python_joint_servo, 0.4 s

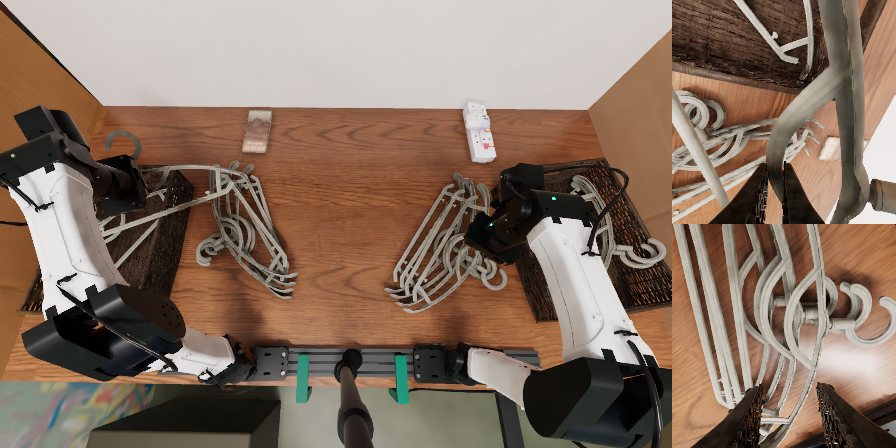R joints -7 82 67 -70 0 27, 253 -278 147, 7 -1 -100, -56 -83 -3, 31. L joints 31 102 102 -72 7 -75, 343 440 235, 33 9 -94, 90 26 34, 10. Camera 61 31 791, 36 1 -93, 1 -100 -1
right.servo_j([-0.116, 1.438, 1.167, -1.225, -0.001, 0.471])
right.gripper.move(0.031)
left.servo_j([0.535, 1.773, 1.777, -1.250, 0.114, -1.305])
left.gripper.move(0.010)

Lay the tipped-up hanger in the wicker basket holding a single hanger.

right.servo_j([-0.116, 1.438, 1.167, -1.227, -0.001, 0.471])
right.gripper.move(0.032)
left.servo_j([0.664, 1.901, 1.929, -1.286, 0.152, -1.428])
left.gripper.move(0.000)
